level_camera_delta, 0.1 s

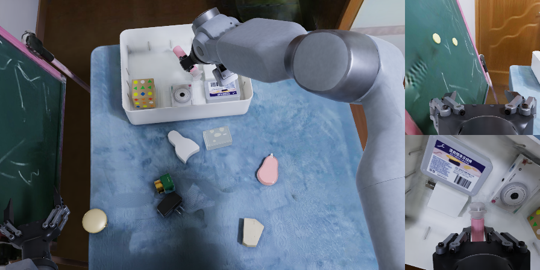R -37 972 670, -25 88 39, -81 3 -59, 24. L -355 884 282, -29 30 91, 95 0 31, 90. Camera 1016, 0 90 43, 100 0 0

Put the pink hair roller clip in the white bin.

R501508501500500500476
